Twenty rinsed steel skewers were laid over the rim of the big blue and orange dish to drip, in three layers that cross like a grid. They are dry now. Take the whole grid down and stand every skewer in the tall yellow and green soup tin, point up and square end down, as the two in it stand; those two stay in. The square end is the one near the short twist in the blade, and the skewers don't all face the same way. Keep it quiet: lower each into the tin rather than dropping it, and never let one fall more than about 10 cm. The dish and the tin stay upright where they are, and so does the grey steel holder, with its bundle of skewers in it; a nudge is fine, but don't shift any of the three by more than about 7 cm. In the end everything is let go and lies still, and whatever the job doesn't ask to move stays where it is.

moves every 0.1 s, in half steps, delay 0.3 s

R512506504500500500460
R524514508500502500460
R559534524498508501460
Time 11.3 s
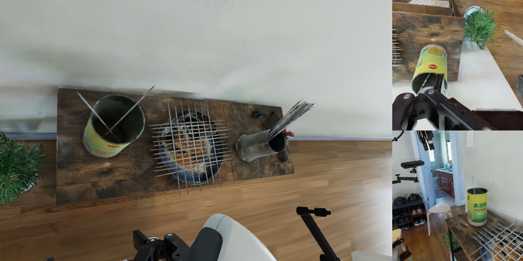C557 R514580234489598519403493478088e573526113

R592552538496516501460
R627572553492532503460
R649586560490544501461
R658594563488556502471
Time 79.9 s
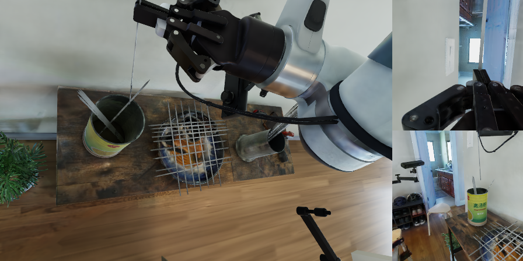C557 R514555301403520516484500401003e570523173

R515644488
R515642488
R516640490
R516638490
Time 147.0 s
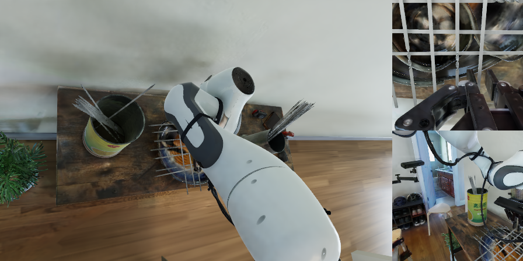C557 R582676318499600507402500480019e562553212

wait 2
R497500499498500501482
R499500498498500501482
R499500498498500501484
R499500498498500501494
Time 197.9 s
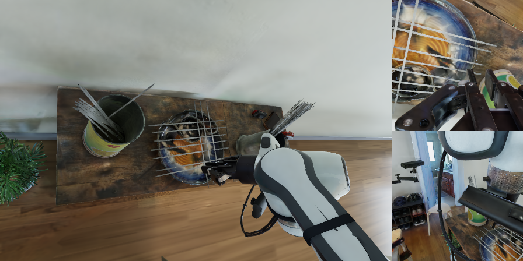C557 R595647269471595510416479450019e576523170

R560618508490532478500
R538596506494520489500
R524574507496512495500
R510552509497508499500
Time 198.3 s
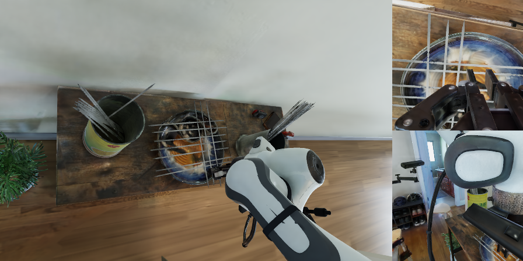C557 R610662269496600506404497472019e578526178

R503538509497508499500
R499528509498508501500
R498524507498508501500
R498522505496508501500
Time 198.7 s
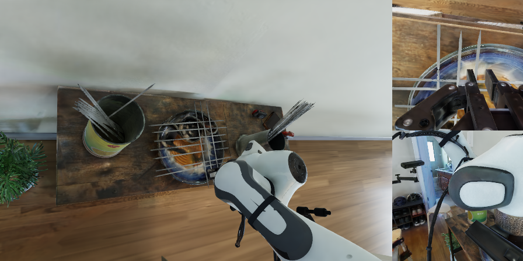C557 R614672269499600505403500476019e580530185

R496520506496508501500
R496518506496508501500
R495518504496506501500
R495518504496506501500
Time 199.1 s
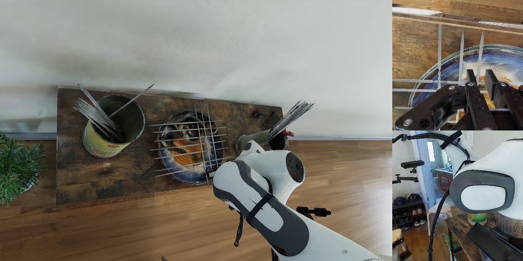C557 R614673270500600505403501476019e580531187

R494516502498506501500
R496512501
R499506503
hold
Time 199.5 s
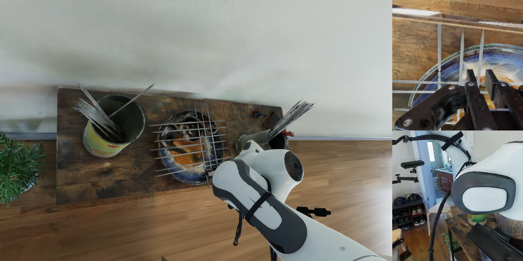C557 R614674270500600504403501477019e580531188

hold
R502496499
hold
hold
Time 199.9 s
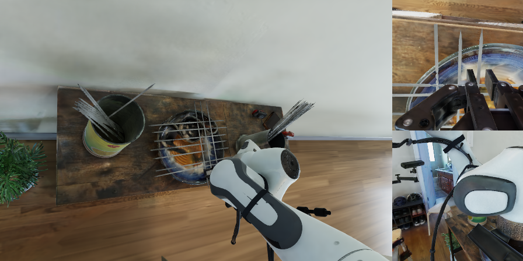C557 R614676270500600503402500479019e580532189

R497498499
R497498499
R497498499
R497498497
R497498497
R499498496
R499498496
R499498496
R499498496
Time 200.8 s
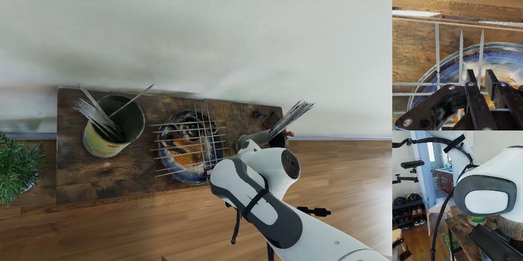C557 R614676271500600504402500479019e580532189

R499498496
R499498496
R499498496
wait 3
R501506497
R504514492
R502520495
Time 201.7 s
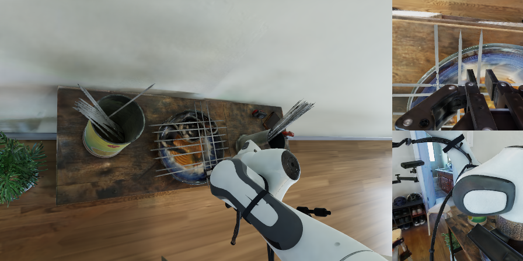C557 R614676270500600504402500479019e580532189

R502522495
R502520499
R503520503
R504518505
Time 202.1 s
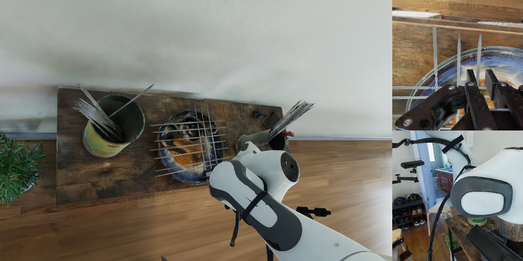C557 R614676269500600504402500479019e580532189

R505518507
R505516507
R505516507
R505516507
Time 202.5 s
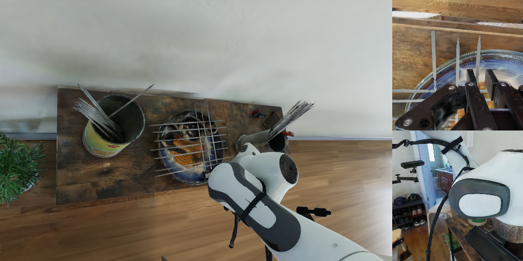C557 R613677268500600504402501479019e580532189

R505516507
R505514507
R503510508
R503506509
R503500509
R500498506
hold
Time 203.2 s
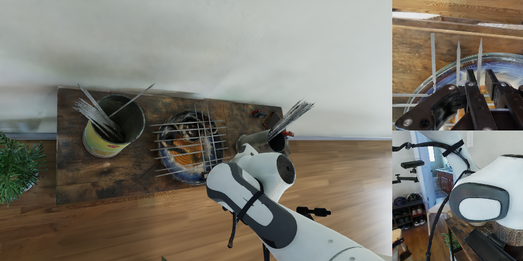C557 R614679268500600504402501479019e580533190

hold
hold
hold
hold
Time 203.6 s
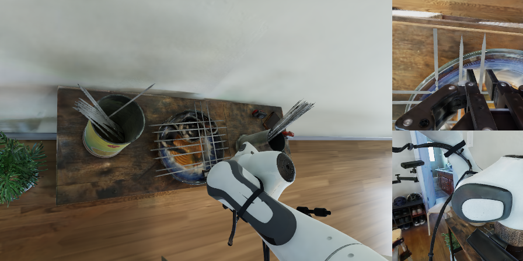C557 R614679270500600504402501479019e581533191

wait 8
R500498500498498501482
R500498500500498500482
R502498499500498500484
R503498501500498500494
hold
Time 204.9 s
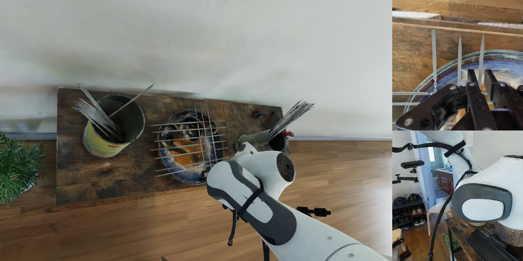C557 R614679269499600504402500479012e581533191

hold
hold
hold
hold
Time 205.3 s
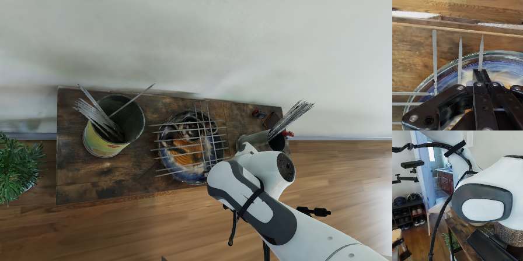C557 R614679269499600503402500478004e581533191

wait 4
R499488498
R499476498
R490444497500502500497
R485416495501504502497
R468378492501516510497
R452350491502530516497
R432334492500548530497
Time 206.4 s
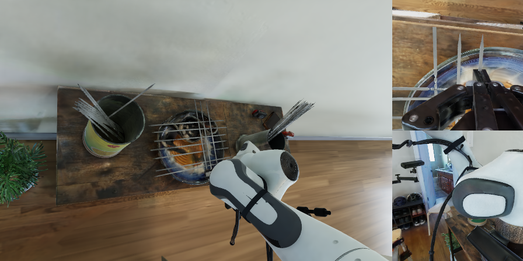C557 R613676269498600503403499478004e580532188

R417326493499562540497
R408328499495568546497
R407334501492572549497
R406342504484572550497
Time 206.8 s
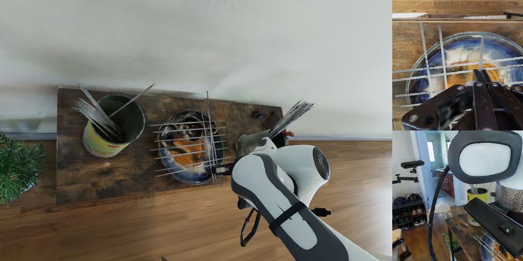C557 R607655269488599504401489491004e577525176

R407348507480572552497
R407352512474570552497
R406354516470570553497
R403358520466568553497
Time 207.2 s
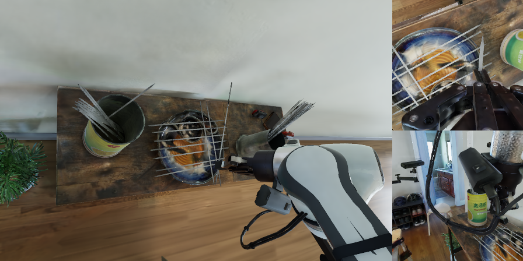C557 R592629269465593508410464523004e574520162

R402360522462566554497
R399362525456562556497
R393364527452558555497
R389368533448554557497
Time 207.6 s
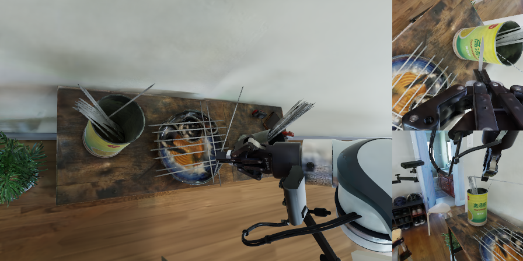C557 R578608271446583511431448550004e572519155

R386372536445550555497
R383376541442546557497
R380380545437544556497
R376388552433538558497
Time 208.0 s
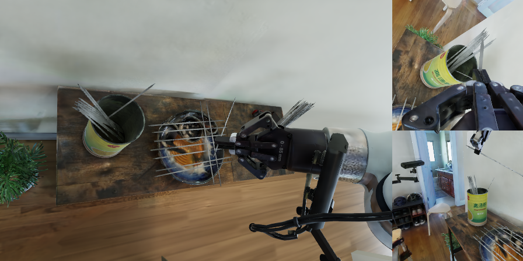C557 R559582274424564514468446578003e571519152

R374396557432534558497
R372414571432528554497
R371432584433524551497
R385466594446518538497
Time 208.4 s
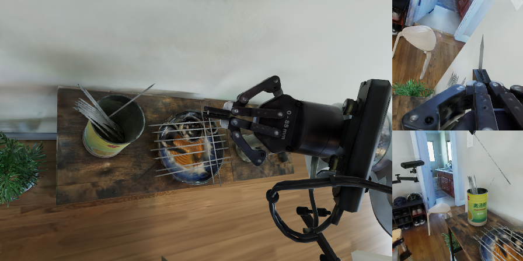C557 R540562279411543515498463593003e570519153

R400494601456514526497
R433516592469512515497
R456526579477510508497
R482526562482508504497
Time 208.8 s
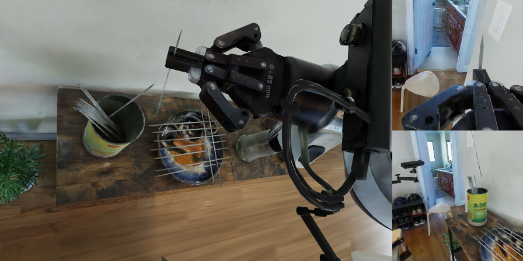C557 R520548285404524514511488599003e569519157

R495520546484508503497
R501516538486508503497
R501516532485508501497
R502518529485508501497
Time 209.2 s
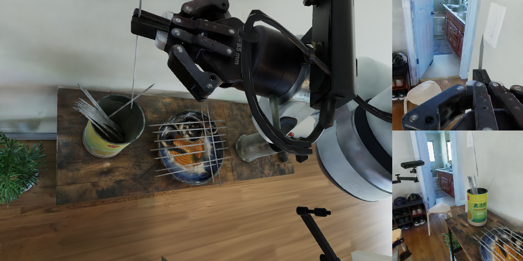C557 R512549292403521513512494599003e569520164

R501518527485508501497
R500518525490506501497
R500514519492504501497
R500508511
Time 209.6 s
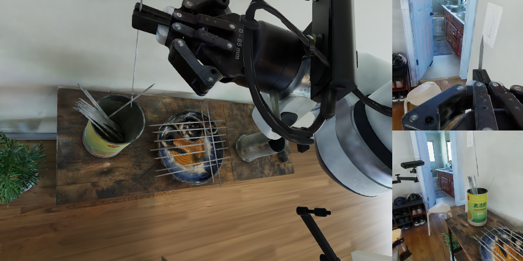C557 R513549294403521514514496599003e569521165

R501500504
R502496499
R503494497
R501496496
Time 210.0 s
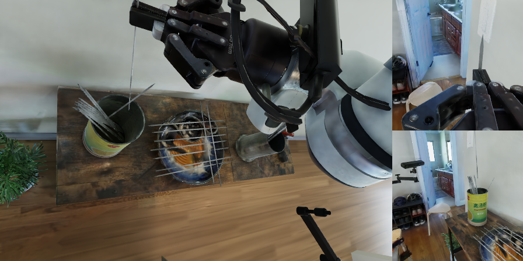C557 R512552297403521515516501599003e569521167

R501498496
R500500494
R500500494
R500500494
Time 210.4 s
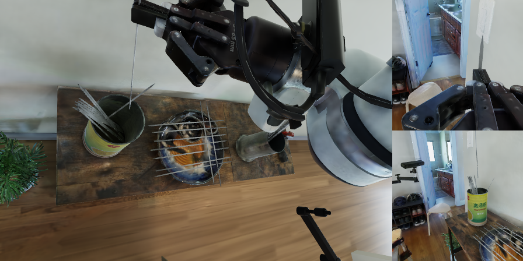C557 R513551297403521515516501599003e569521168

R500500494
R500500494
R501500496
R501502496
R501502496
R501502496
R501504496
R501504496
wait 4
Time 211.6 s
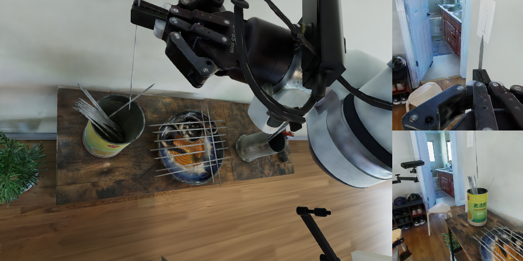C557 R513551297403521515516501599003e569521167

hold
R503510501
R503522501
R506552500
R509580501
R511612502
R515632505
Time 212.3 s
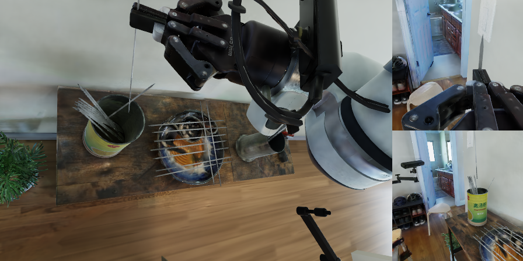C557 R513553296403521515516502599003e569521167

R514644510
R515646512
R515646512
R515644514
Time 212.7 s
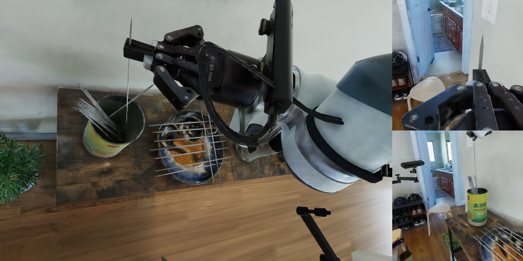C557 R514568294404522515515502599003e569522169

R515640514
R515640514
R515628514
R514616514
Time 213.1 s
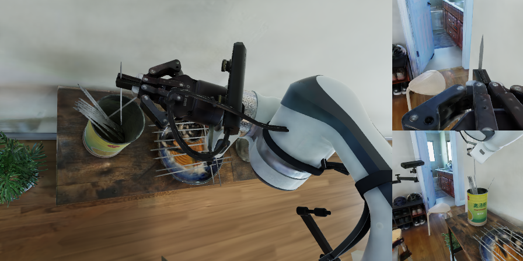C557 R516590294404522515516502599003e570524175

R512596517
R510578518
R508556516
R506538517
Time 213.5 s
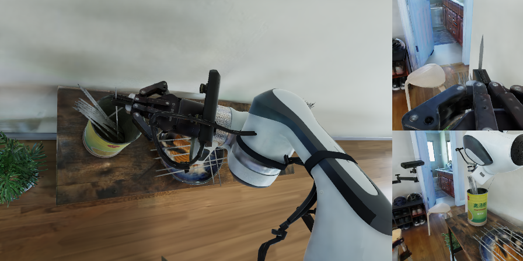C557 R518607293403522515516503599003e571527183

R504522518
R504510518
R504506518
R504504518
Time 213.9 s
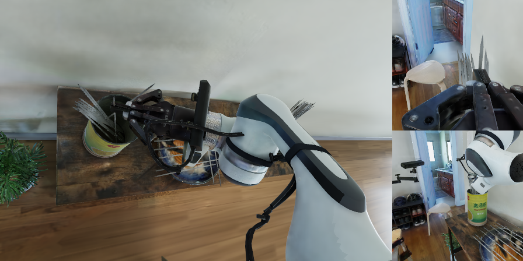C557 R519617293403521515516503599003e571530188

R502504518
R502504516
R502504516
R501504515
R500504511
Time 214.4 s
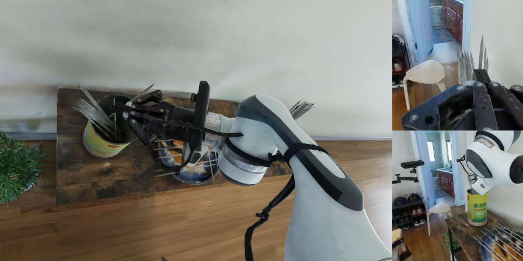C557 R519618293403521515516502599003e571531188

R498502505
hold
hold
R499496498
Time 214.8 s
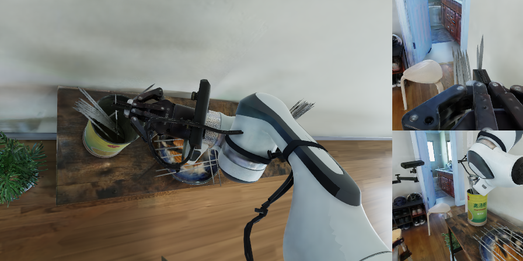C557 R520619295404521516516501599003e572531189

hold
hold
hold
hold
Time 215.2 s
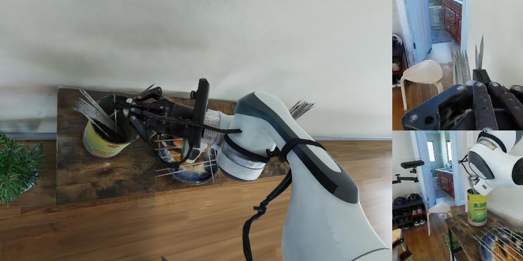C557 R519619296403521515516501599003e572532190

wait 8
R499498496500500500516
R499498496500500500516
R499498496500500500515
R499498498500500500512
R501500497
hold
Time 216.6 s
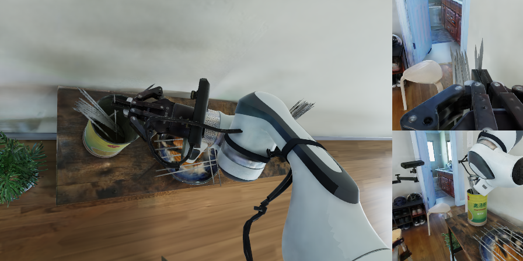C557 R519619296403521515516501599007e572532190

hold
hold
hold
hold
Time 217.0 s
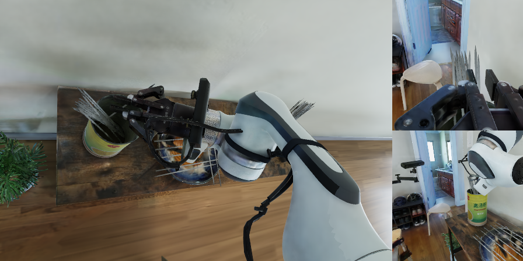C557 R519618296403521515516501599019e572531190

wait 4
R512498492
R524496483
R560500466506500494500
R592504448514496486500
R617514440532490470500
R627520438545482454500
R622526444553476445500
R615532453557472439500
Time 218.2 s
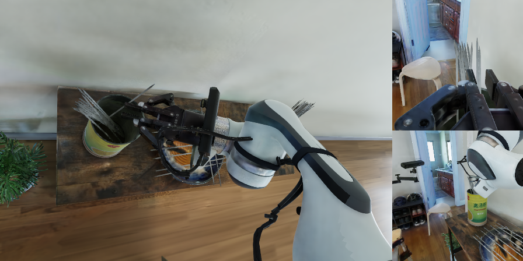C557 R528619292404524517516496599019e573530187

R609540461556468436500
R609548466556464436500
R610554469553458434500
R613556473551454435500
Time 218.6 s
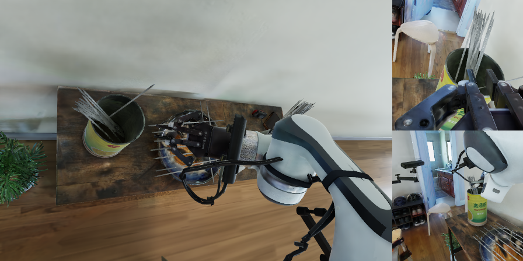C557 R547622284411543516502469595019e576526179

R617560476548450436500
R618560479546448437500
R617562484542444438500
R615564485539440437500
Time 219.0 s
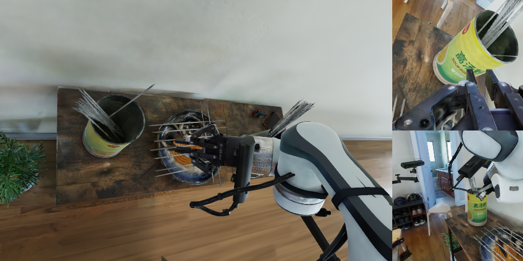C557 R563630279425565514471449581019e576524174

R614566487534436439500
R615568489531434438500
R614570493525430440500
R615574495522428441500
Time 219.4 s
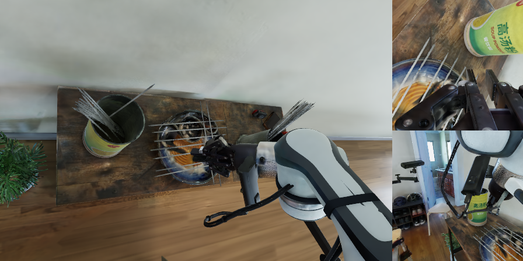C557 R580639276444582511437449558019e576524173

R614580500517426441500
R613586502513426442500
R610594506508426444500
R607600509504428446500
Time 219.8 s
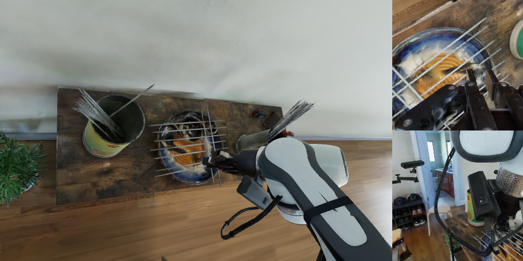C557 R596648273466594508410466527019e576524174

R594600513501444460500
R578600517500458470500
R555582519500474481500
R542564521500482487500
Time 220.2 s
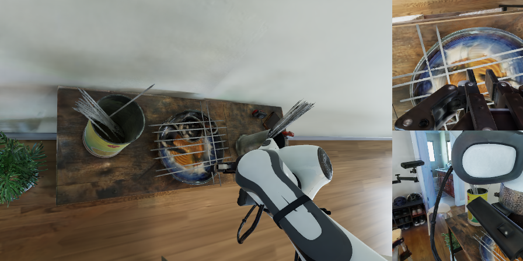C557 R611660270490599504401490494019e578527180

R528544526501488491500
R523528530502490493500
R520518531502492495500
R519514529502492495500
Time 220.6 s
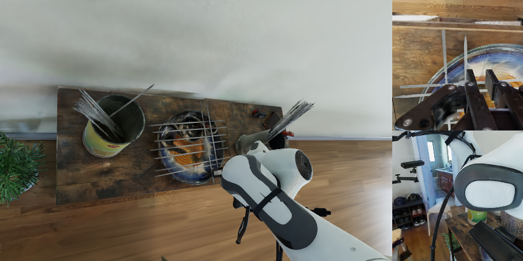C557 R617672269497600502401497484019e579531187

R517512530502492495500
R516510528502492495500
R514508529502492495500
R514508529502492495500
